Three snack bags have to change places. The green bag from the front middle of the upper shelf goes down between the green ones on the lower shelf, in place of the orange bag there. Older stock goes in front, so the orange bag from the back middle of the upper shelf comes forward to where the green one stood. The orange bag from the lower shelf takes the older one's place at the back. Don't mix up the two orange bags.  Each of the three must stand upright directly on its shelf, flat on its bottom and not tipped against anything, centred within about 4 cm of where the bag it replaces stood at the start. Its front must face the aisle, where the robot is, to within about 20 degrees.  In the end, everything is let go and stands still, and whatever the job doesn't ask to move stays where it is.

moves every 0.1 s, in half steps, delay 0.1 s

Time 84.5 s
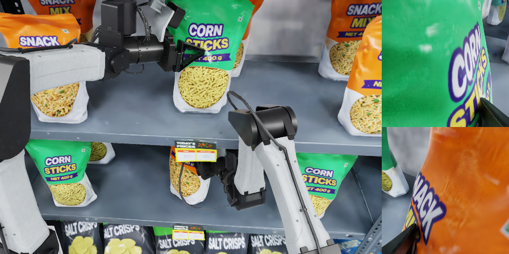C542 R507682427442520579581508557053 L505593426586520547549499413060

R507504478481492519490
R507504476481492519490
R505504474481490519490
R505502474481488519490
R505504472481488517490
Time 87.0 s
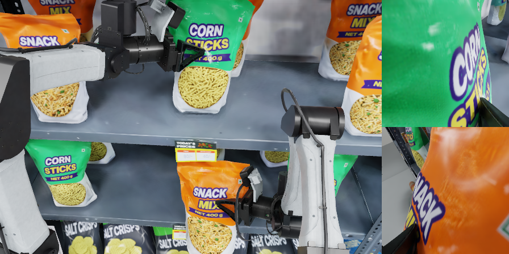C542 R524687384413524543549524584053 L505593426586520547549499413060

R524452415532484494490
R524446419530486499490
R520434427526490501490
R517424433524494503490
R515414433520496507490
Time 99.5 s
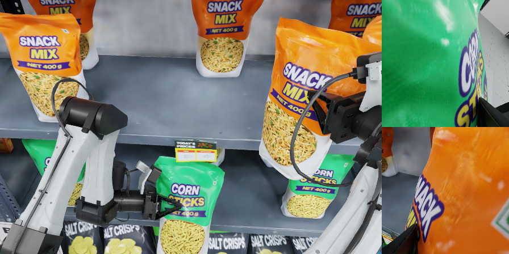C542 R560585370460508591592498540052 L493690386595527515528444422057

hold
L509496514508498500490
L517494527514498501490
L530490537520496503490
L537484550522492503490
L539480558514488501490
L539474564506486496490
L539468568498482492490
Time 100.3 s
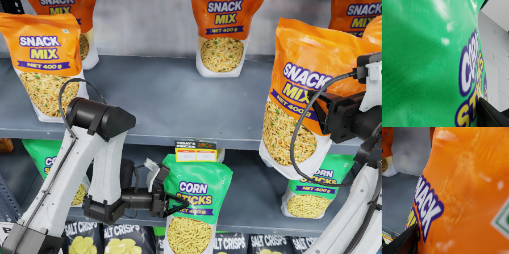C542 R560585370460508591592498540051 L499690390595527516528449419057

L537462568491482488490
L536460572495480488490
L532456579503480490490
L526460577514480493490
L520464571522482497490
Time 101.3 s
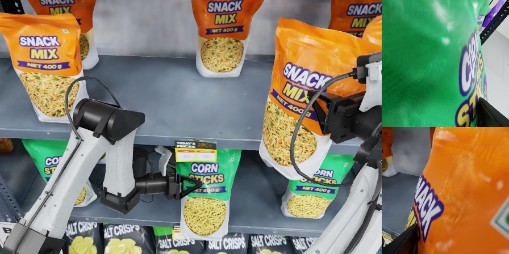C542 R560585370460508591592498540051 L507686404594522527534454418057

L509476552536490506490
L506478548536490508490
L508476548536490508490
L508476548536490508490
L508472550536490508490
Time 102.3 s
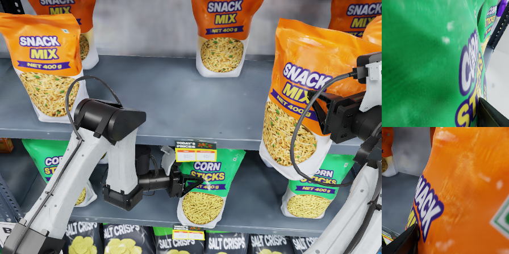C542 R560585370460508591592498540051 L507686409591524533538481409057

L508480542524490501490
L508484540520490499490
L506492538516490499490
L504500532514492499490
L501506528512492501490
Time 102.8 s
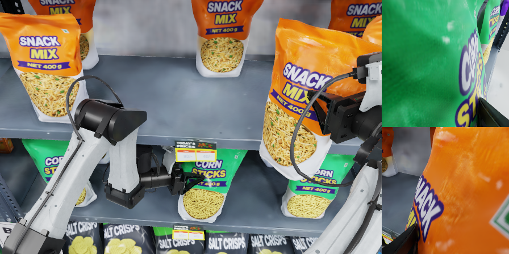C542 R560585370460508591592498540051 L508686411591523535538486409057

L501508526512492501490
L501502526512492499490
L501508526512490499490
L499512526510490501490
L499512526508490502490
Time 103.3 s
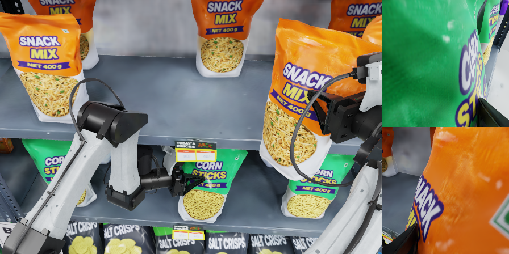C542 R560585370460508591592498540051 L508687411592521534537487408056

L497510526508488502490
L497512526506488504490
L497512526506488504490
L497512526506488504490
L497510526506488504490
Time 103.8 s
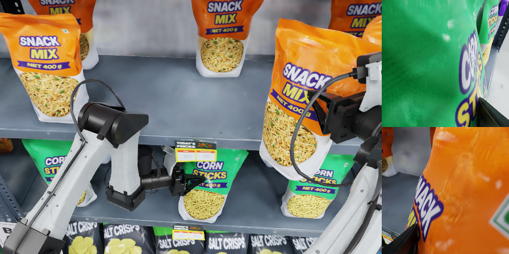C542 R560585370460508591592498540051 L509687411592520534536488408056

L495510522506488504490
L493512520504488504490
L491512518504488504490
L491512518504488506490
L489512517504488506490
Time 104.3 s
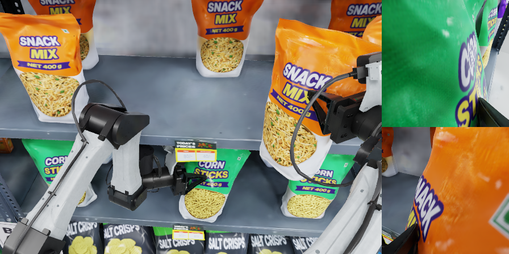C542 R560585370460508591592498540051 L510687412592519533536488407056

L489512517504488506490
L489512517504488506490
L489512515502488506490
L489512515502488506490
L489512515502490506490
L489512515502490506490
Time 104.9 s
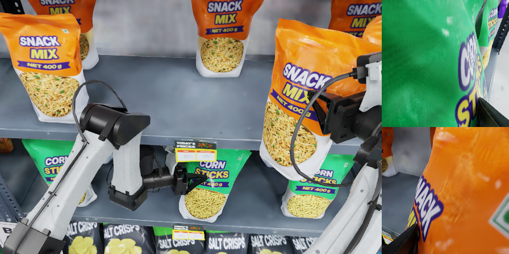C542 R560585370460508591592498540051 L510686412592518534536489407056

L489512515502490506490
L491512512502490506490
L489512513502490506490
L489512513502490506490
L489512513502490506490
L490514506502490506519
L494512500502490506519
L494514494500490508533
L501506478496498504519
L496502464492506502509
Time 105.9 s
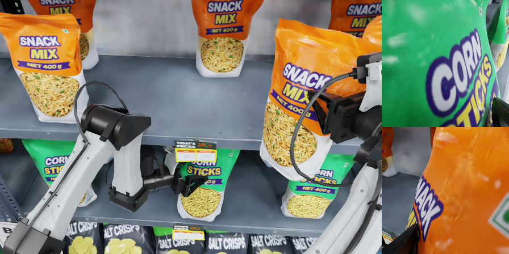C542 R560585370460508591592498540051 L508688415587521544546494411091

L486500457490510502500
L474498455488510503500
L468490456490512502500
L464480460494512502500
L464470460496514500500
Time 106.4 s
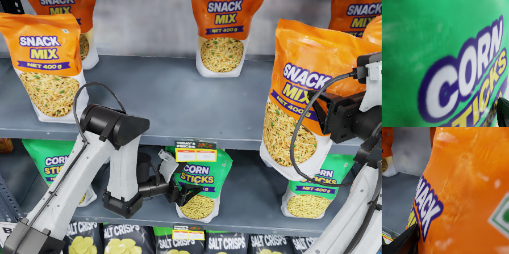C542 R560585370460508591592498540051 L502693410585529544547493412092

L462464460496514498500
L462464460496514496500
L470464463496514494500
L480464465496516494500
L486462469498516492500
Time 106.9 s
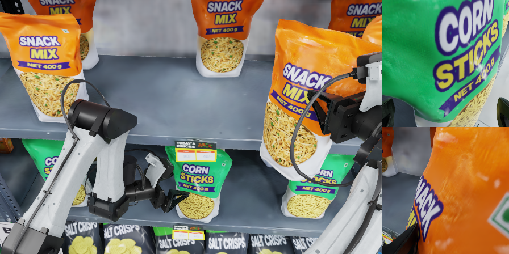C542 R560585370460508591592498540051 L493693405584534543548494412092

L489462471498516492500
L489466471496514492500
L491464470496514490500
L493466470496514490500
L493466470496514490500
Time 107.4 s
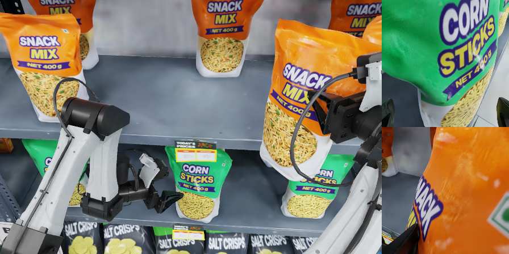C542 R560585370460508591592498540051 L489693404584534543547495412092

L495466472496514490500
L501464476498514490500
L505464480498512490500
L507464480498512490500
L507464480496512490500
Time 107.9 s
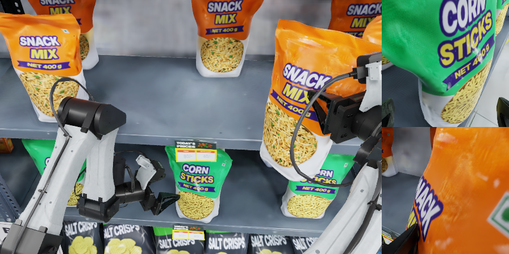C542 R560585370460508591592498540051 L488693403584535542547495412092

L509464482496512490500
L509464482495512488500
L507474484496510490500
L505488484494508492500
L503492488494506494500
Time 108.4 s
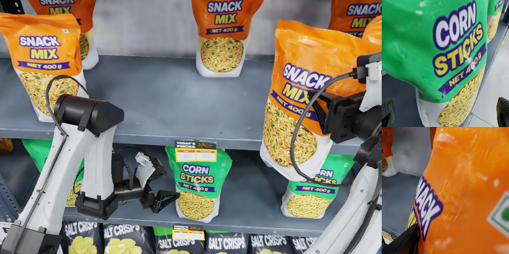C542 R560585370460508591592498540051 L489689402586532539543494410092

L504494494498504496500
L502496498
hold
hold
hold
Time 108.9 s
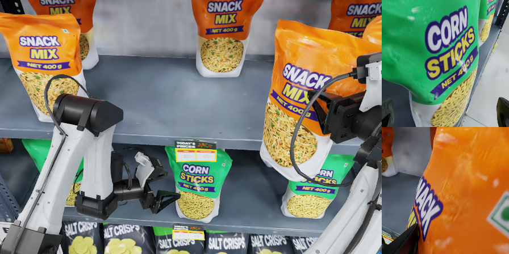C542 R560585370460508591592498540051 L489688401588531537541492409092

L494510500496494504500
L488518499492488506500
L486528497487478513500
L484538497483472517500
L488544501483466519474
L496548500483464521474
L502552500485460523487
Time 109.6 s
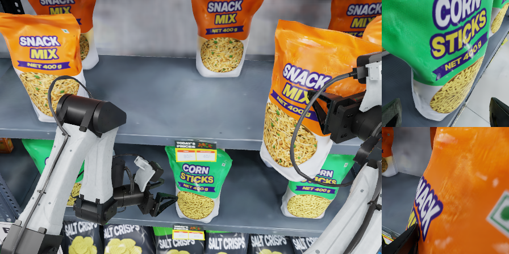C542 R560585370460508591592498540051 L487693399579541545554487417067

L504558498485456525500
L504566494485452525500
L501572490487448525500
L499580486491444522500
L501580486495442522500
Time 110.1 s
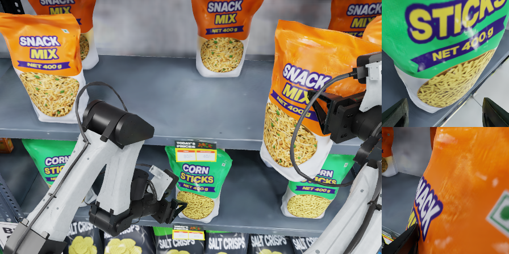C542 R560585370460508591592498540051 L494702395563554556571489431067

L503576490505442516500
L502570494511440513500
L494570490514440509500
L493562488518440507500
L487556489520442505500
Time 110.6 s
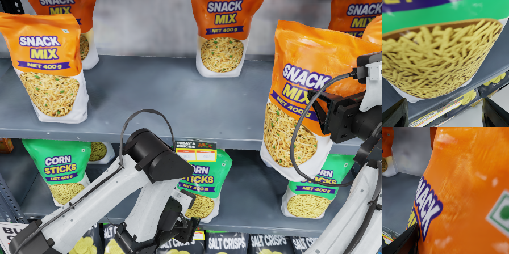C542 R560585370460508591592498540051 L502713390543553573587497451067

L483550487524442503500
L476538497522448501500
L470530501520456501500
L469520522514466501500
L470518534510476505500
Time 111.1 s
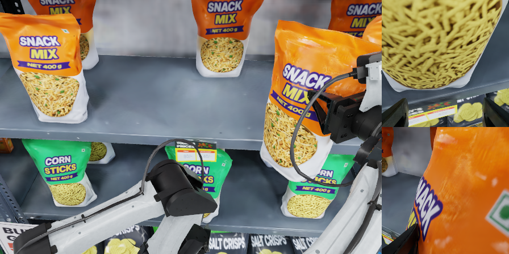C542 R560585370460508591592498540051 L505719389526543586596498472067

L474516535506486508500
L472520537502488510500
L470524532501490512500
L473524527501492512500
L475522527501492512500
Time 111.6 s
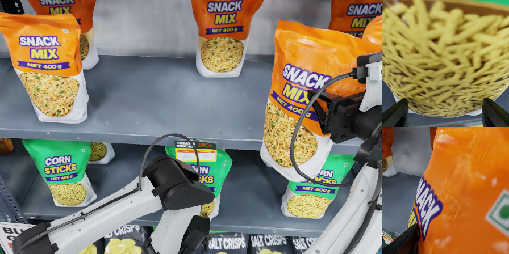C542 R560585370460508591592498540050 L505718397521541589598496479067

L472522533501490512500
L468522538501488512500
L464520540501488512500
L462518540501486512500
L462518540501486512500
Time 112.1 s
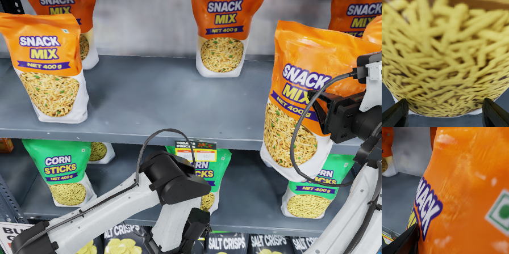C542 R560585370460508591592498540050 L504719402519542589598496481067

L460516542503484512500
L460514542503484512500
L460514544503484512500
L460514542503484512500
L460512542503482512500
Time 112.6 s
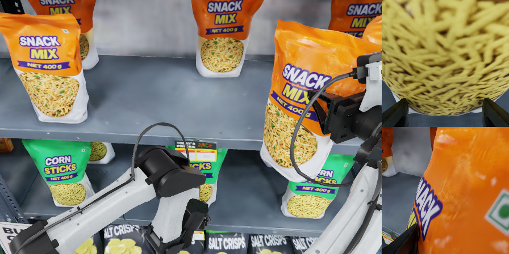C542 R560585370460508591592498540050 L502719410515543589599496485067

L460512542503482512500
L463510530503486512500
L465510522505486512500
L466512496503488512500
L467510478503488512500
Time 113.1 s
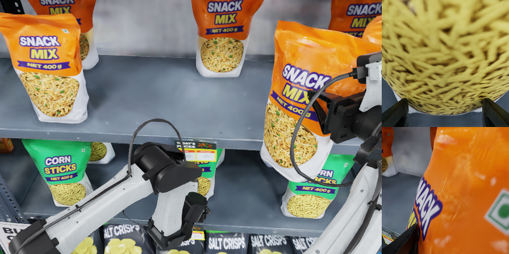C542 R560585370460508591592498540050 L501720413513543589599496488067

L466512468503488512500
L469510472504490510500
L483506473504492506500
L485508471502494506500
L482510469502494506500
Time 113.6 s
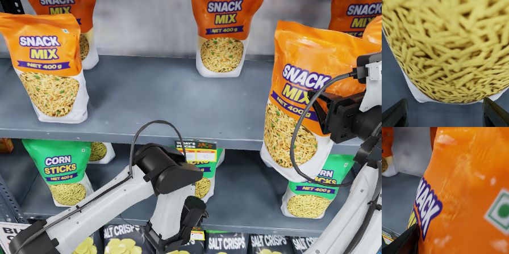C542 R560585370460508591592498540050 L498720410509543590600500490067

L485508473502494506500
L485508475504494504500
L485508475504494504500
L485508475502494506500
L481512479502494508500
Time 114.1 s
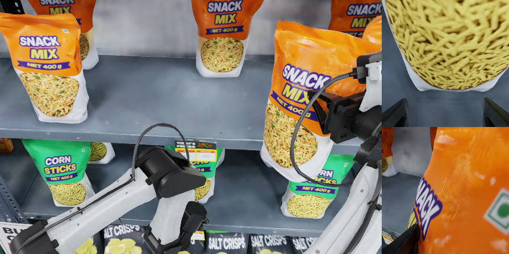C542 R560585370460508591592498540050 L498720406509543590600499490067

L483510485502494506500
L483510489502494506500
L483510489502494506500
L483510489502494506500
L483510489502494506500
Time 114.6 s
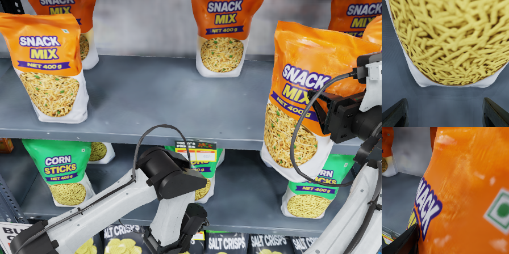C542 R560585370460508591592498540050 L498719405508542590600499491067

L486510491500496506500
L486512493500496506500
L488512495
L492510494
L500504498
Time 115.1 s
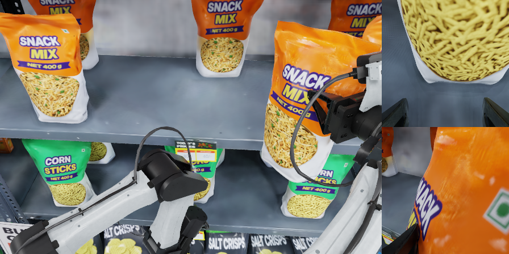C542 R560585370460508591592498540050 L496721404505542591600502494067

hold
hold
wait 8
L499466488500504500531
L499432476502506502531
L500390468506508502515
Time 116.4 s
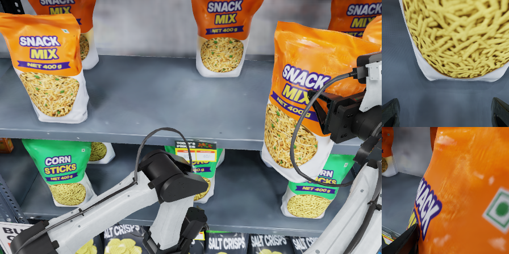C542 R560585370460508591592498540050 L494720401505544590600505492096

L515354473512508497500
L517340475516508495500
L513340473516508497500
L501348470514508503500
L499350470512508503500
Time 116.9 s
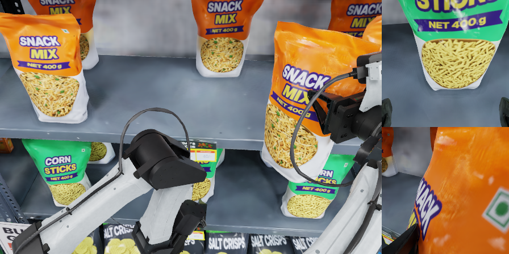C542 R560585370460508591592498540050 L496692393512538592599504486096

L497350472512510505500
L495350472514510503500
L495352476514512503500
L493354478514512503500
L493352484516514503500
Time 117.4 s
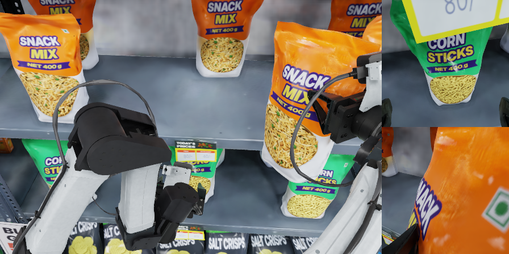C542 R560585370460508591592498540050 L495664387518533593597507479096

L493352488516516503500
L494360502514520503500
L499366514514522501500
L502384536512526501500
L505394552510526501500
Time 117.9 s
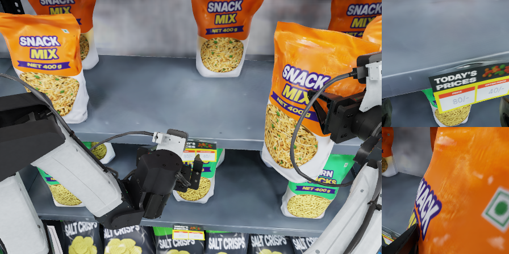C542 R560585370460508591592498540050 L493637389526525593595508471096

L516398575510532500500
L525394591510536496500
L526410587510538496500
L528422575508538496500
L529438567506538496500
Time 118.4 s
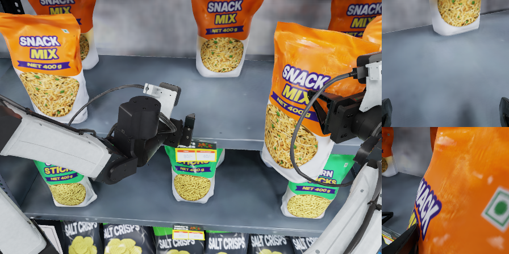C542 R560585370460508591592498540050 L492621408536522590592506461096

L526462543504530498500
L524464545506530498500
L521462555504528500500
L514452573506528498500
L514458549508524498500
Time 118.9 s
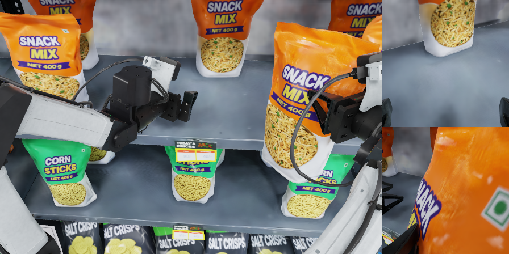C542 R560585370460508591592498540050 L494615421548522585587503450096

L516460547508526498500
L517462555506526498500
L510456574506526498500
L508464548506522498500
L512462545508526498500
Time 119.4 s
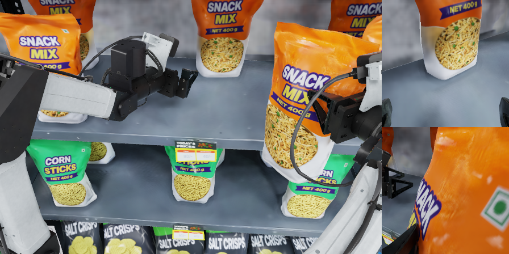C542 R560585370460508591592498540050 L495610435556519580582501442096

L515460555506528498500
L510456574508528498500
L506464548508524498500
L510464544508526498500
L512466545508528498500
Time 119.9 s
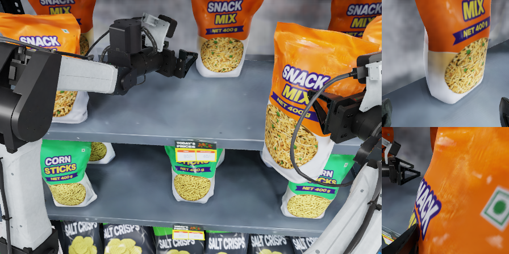C542 R560585370460508591592498540050 L496606447566518573574498433096

L509464552508526498500
L504472542508524498500
L505474524508520498500
L507476518508518500500
L507478518506518500500
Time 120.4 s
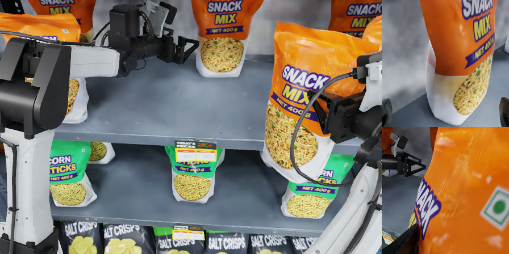C542 R560585370460508591592498540050 L498602456574515566567497426096

L503478520508516500500
L499482518508514500500
L499484516506514500500
L501484514506514500500
L501484514508512500500
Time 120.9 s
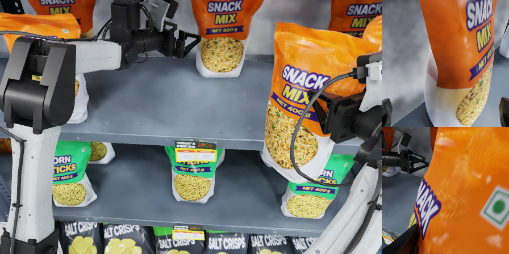C542 R560585370460508591592498540050 L500601460578514561562496422096

L499484512508512500500
L496488508506510502500
L494488504506508502500
L492488500506506502500
L492488500506504502500
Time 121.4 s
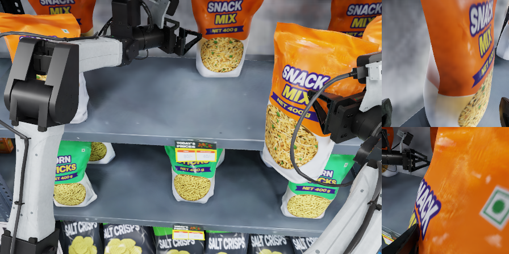C542 R560585370460508591592498540050 L501600462580514559560496420096

L492490500506504502500
L492488502506504502500
L492490502506504500500
L496492500
hold
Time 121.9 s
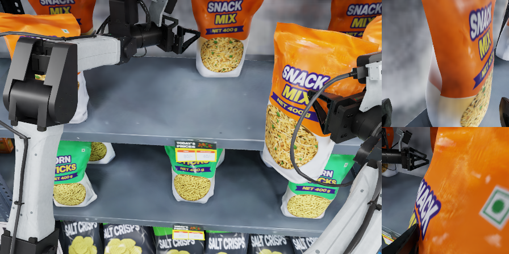C542 R560585370460508591592498540050 L499599462581513558558498419096

hold
hold
hold
hold
hold
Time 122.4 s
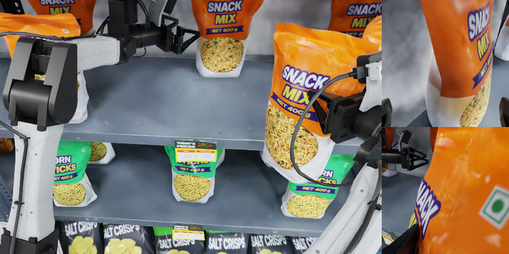C542 R560585370460508591592498540049 L500599462581512557558498418096

L526502507500498500500
L553504513500496502500
L567502523500494502500
L579500520498494500500
L569498523498494500500
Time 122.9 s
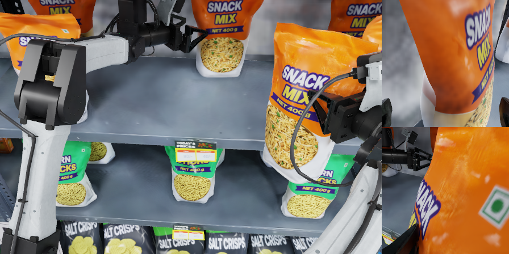C542 R560585370460508591592498540049 L509599465582512557557500418097

L557500525498492500500
L543500524498492500500
L537500520496492500500
L533500516496494500500
L529498513496494500500
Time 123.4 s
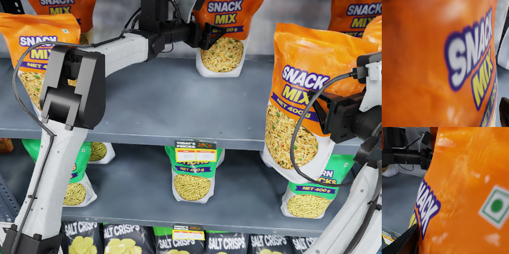C542 R560585370460508591592498540049 L518599469581512558558501419097

L520500507
L512502503
L508502502496496498460
L508502500496496498460
L506504502496496500460
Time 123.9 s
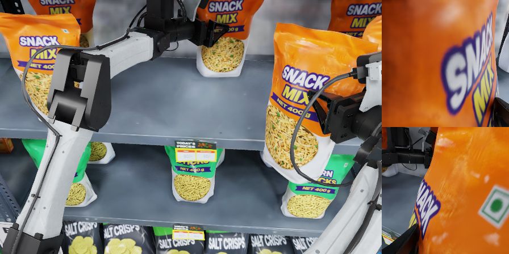C542 R560585370460508591592498540049 L520598470581512558558500419079

L504506502498496500460
L504504502498496500460
L502506502498498500460
L502506502498498500460
L498494492
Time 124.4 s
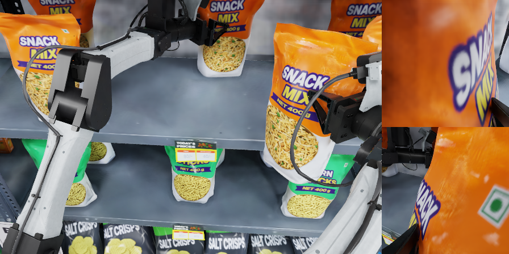C542 R560585370460508591592498540049 L520598470580512559560500420077

L493484482
L489470471
L482458459
L482458465
L487458471504502500460
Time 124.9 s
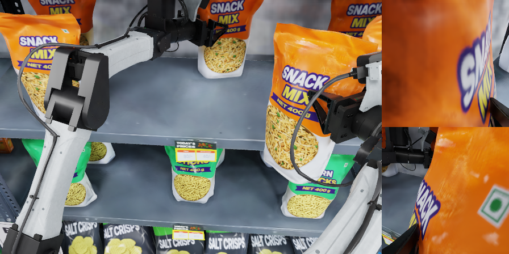C542 R560585370460508591592498540049 L519599468578514561562498421074

L489458477504504498460
L489458477504504498460
L491458476504504498490
L491458476506506498490
L493458480506506498490
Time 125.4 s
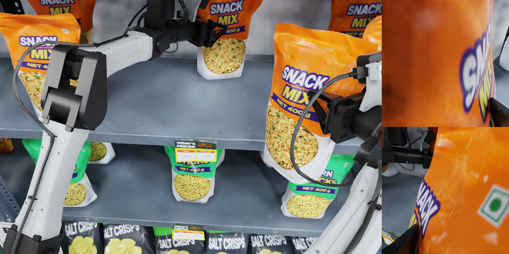C542 R560585370460508591592498540049 L519599467578515561562498422074

L495460484506506498490
L499460486506506496490
L501462488508506496490
L501464490508504496490
L500464492508502496490
